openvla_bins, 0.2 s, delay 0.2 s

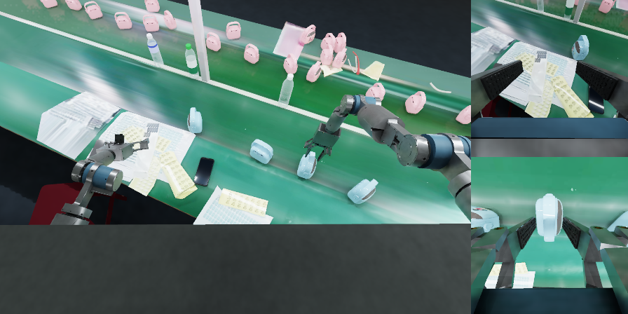R 356 -2 1032, 0 47 88, 93 32 -17, 51. L -410 -70 925, -2 -30 95, 100 -2 2, 93. Base. Camera 1040, 0 -48 -88

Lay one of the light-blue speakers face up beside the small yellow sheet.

128 129 132 129 128 128 143 128 127 129 129 128 128 254 128 128 128
